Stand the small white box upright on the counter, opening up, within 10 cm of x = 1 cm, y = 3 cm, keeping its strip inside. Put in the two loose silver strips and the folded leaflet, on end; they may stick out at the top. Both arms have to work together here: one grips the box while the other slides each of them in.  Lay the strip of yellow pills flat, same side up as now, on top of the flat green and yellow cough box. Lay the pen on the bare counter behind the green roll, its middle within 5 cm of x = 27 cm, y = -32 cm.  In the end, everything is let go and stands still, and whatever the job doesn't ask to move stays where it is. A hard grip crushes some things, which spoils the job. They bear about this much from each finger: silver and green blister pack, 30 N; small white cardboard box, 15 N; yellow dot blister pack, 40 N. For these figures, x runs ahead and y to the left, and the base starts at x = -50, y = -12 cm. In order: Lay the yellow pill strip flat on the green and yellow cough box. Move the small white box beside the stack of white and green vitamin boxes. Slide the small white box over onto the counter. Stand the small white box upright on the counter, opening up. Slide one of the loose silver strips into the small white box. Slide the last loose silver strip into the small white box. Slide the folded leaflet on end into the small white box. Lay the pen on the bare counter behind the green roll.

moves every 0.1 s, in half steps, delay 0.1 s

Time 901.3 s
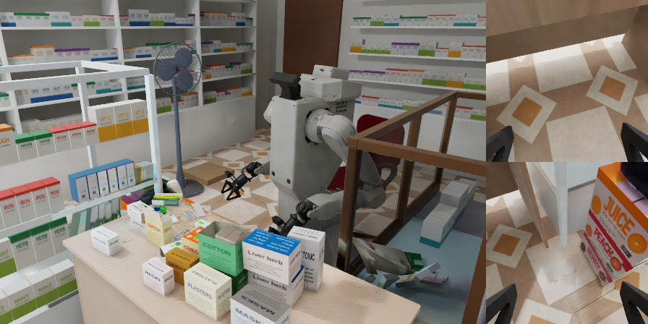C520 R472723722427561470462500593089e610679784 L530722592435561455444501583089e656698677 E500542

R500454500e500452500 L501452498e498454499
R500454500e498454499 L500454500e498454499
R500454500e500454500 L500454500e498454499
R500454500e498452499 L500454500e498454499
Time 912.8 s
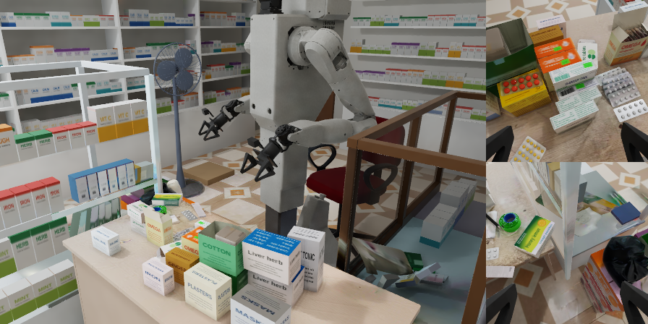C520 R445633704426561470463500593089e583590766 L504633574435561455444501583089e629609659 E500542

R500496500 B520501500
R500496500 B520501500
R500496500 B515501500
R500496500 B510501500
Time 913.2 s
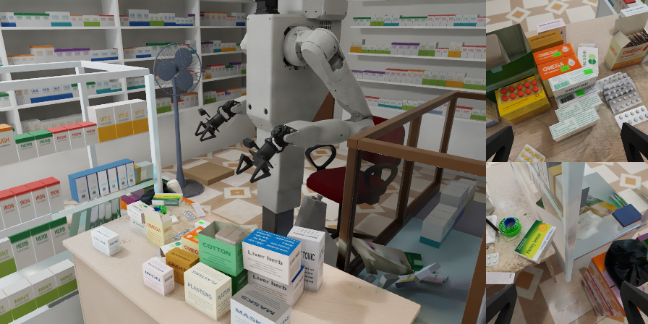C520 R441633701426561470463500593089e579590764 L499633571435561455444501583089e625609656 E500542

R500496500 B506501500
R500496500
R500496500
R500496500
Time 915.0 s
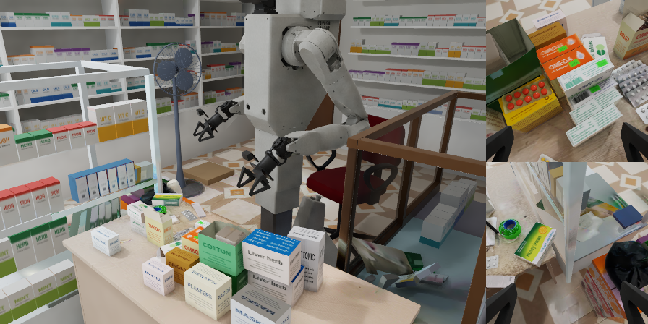C520 R440633701426561470463500593089e578590763 L502646561434564461457510590089e619612654 E500566

L545582463500522478500e472510498
R500496500 L556588468503524478500e471510497
L564592476507522476500e472510498
R500496500 L575594485512520472500e472508498
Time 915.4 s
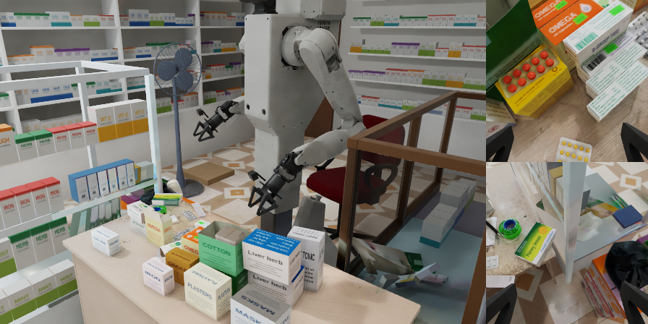C520 R440633701426561470463500593089e578590763 L513664554440575473475514596089e615614653 E500566

L577588497515520474500e472508498
L577576501517516475500e474508499
R500496500 L572566508517514478500e478506500
L562552513515512481500e481504499
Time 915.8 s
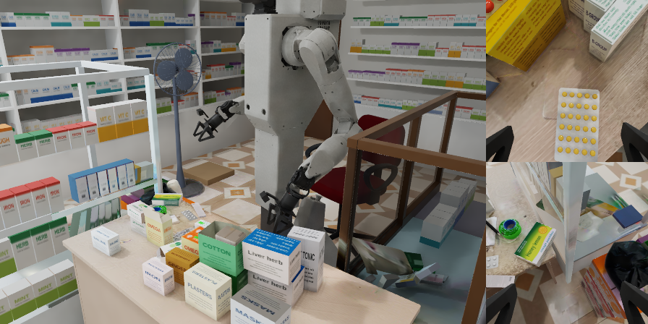C520 R440633701426561470463500593089e578590763 L529680555452587490489506599089e611616652 E500566

L548538511512508486500e486502500
R500496500 L529520507508504491500e490500501
R498496499 L508506503e494498498
hold
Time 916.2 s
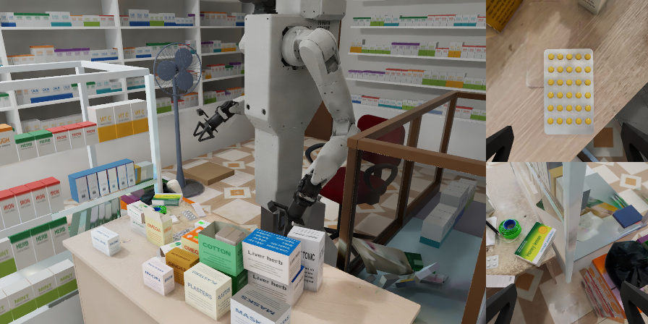C520 R440633701426561471463500593089e578590763 L536686556458591497493500600089e609617652 E500566

R500496500 L497496501
R500496500 L500494500
R498496499 L500494500
R498496499
R498494499
R498494499
R500496500
R500496500
R498496499
R498496499
R498496499
R498494499
R500494500 L487524501500500500494
R500496500 L480546501500502500494
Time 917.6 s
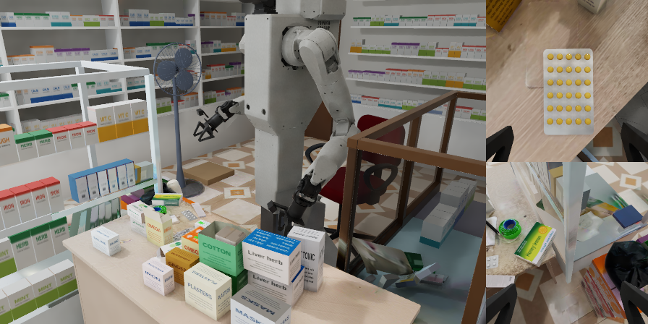C520 R440633701426561471463500593089e578590763 L536687556458591497493500600088e608617652 E500566

L477554502
R500496500 L475542505e497502479
R500496500 L481530499e506500477
R500496500 L488522499
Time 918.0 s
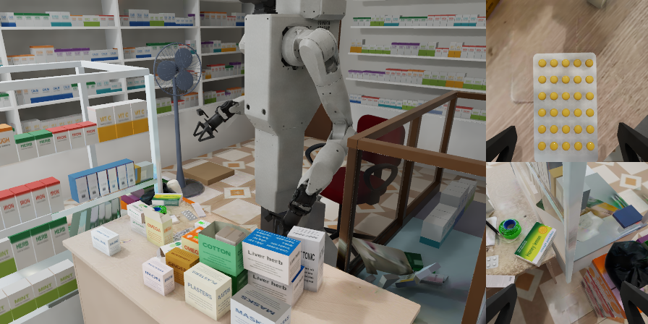C520 R440633701426561471463500593089e578590763 L531696558458591498494500600083e605619650 E500566

R500496500 L497518491
R500496500 L494514494
R500496500 L492510497
R500496500 L492510497e507496486
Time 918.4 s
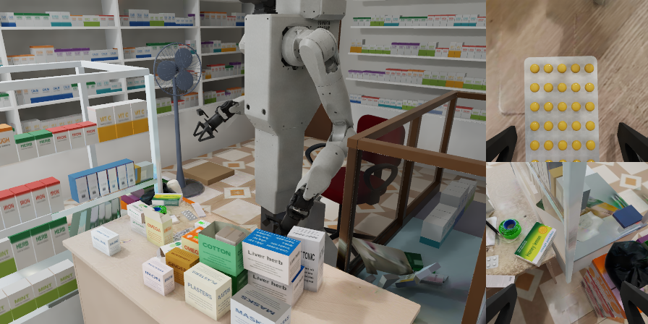C520 R440633701426561471463500593089e578590763 L530700557458591498494500600083e605619648 E500566

R500496500 L492512497e510496482
R500496500 L494510498
L499506497
L501504496
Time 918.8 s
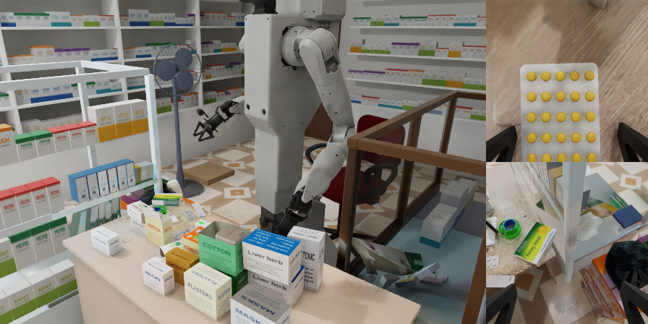C520 R440633701426561471463500593089e578590763 L529702557458591498495500600083e606619646 E500566

L501504496
L501504496
L501504496
L501504496
L501504496
L502504497
L501504496
L501504496
R498496499 L501504496
L501504496
R500496500 L502504494
R500496500 L502504497
R498496499 L501506496
L502510494
R498496499 L503510495
R498496499 L502508497
R498496499 L502508497
R500496500 L502508497
L502508497
L502508497
R500496500 L503508495
R500496500 L502508497
R500496500 L502508497
L502508497
L502508497
L503508495
L502508497
L502508497498500499494
L502508497498500499494
L502508497499500497488
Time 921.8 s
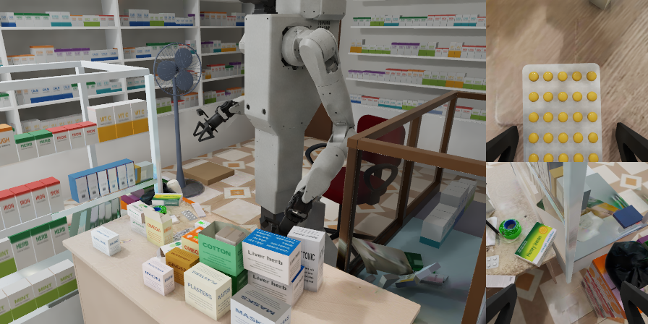C520 R440633700426561470463500593089e578590763 L529702557457590498495500600078e606619646 E500566

L503508499499500497488
L502508504501500498488
L503508507501500498492
L503506507501500498493
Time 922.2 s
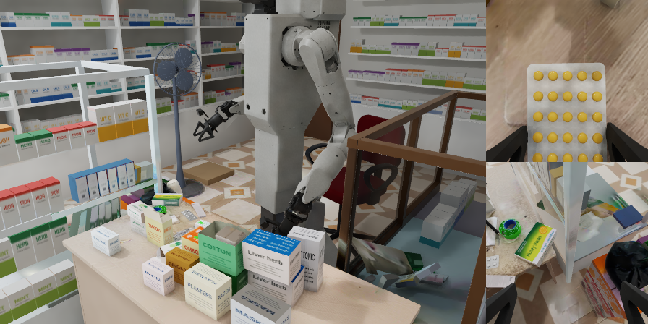C520 R440633700426561470463500593089e578590763 L529702555457590496495501600064e606620645 E500566

L502506508501500498494
L502506508501500498494
L510482510503500499504
L520458509
L522432510501500503500
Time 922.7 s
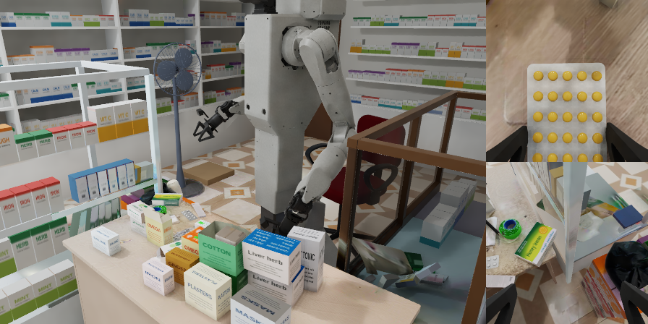C520 R440633700426561470463500593089e578590763 L529701556458590497495501600064e607619646 E500566

L522420507497498508500
L517410511498498513500
L511406519500498517500e541472532
L506402523501498520500
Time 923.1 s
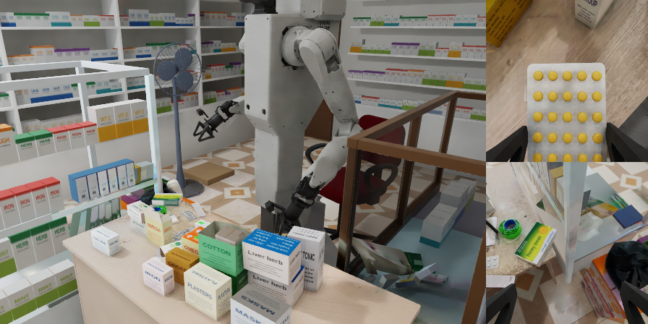C520 R440633700426561470463500593089e578590763 L532682558450587496494501600064e613615651 E500566

L507398522499498519500
L508438513500498510500
L502478511
L502502504
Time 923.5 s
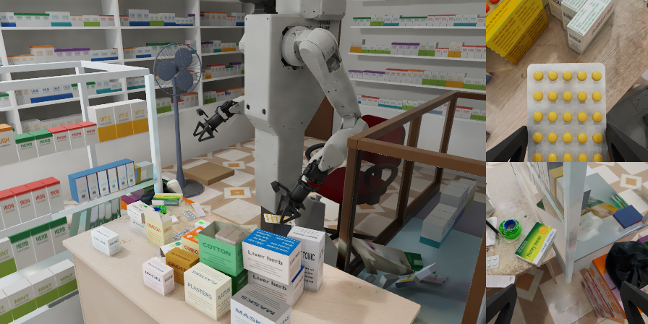C520 R440633700426561470463500593089e578590763 L534669560443582495493501600064e618612656 E500566

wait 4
L498496503
L499496502
L499496502
hold
hold
hold
L496496499e499498502
L486496500501500503500e496500499
L469496503500498507500e492502497
L452494504500498510500e487504494
